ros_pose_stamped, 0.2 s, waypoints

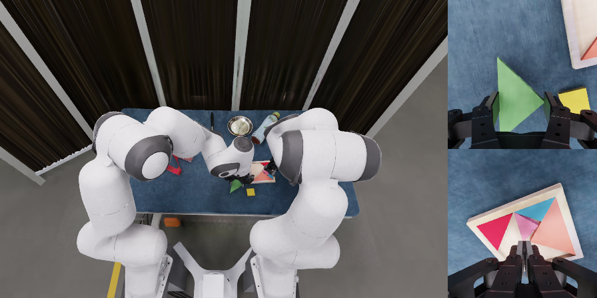R 404 -250 49, 17 39 -90, -94 35 -3, 1. L 325 -107 48, 1 1 -100, -17 -99 -1, 45. Camera -169 -37 1127, 53 -1 -85, 1 -100 1
right_pose: {position: {x: 0.4042, y: -0.2502, z: 0.0493}, orientation: {x: -0.560, y: 0.799, z: 0.114, w: 0.186}}
right_gripper: {position: 0.0014}
left_pose: {position: {x: 0.3251, y: -0.1070, z: 0.0478}, orientation: {x: -0.996, y: 0.086, z: -0.003, w: 0.004}}
left_gripper: {position: 0.0448}

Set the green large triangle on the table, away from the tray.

right_gripper: {position: 0.0002}
left_pose: {position: {x: 0.3086, y: -0.0771, z: 0.0527}, orientation: {x: -0.996, y: 0.088, z: -0.001, w: 0.000}}
left_gripper: {position: 0.0046}
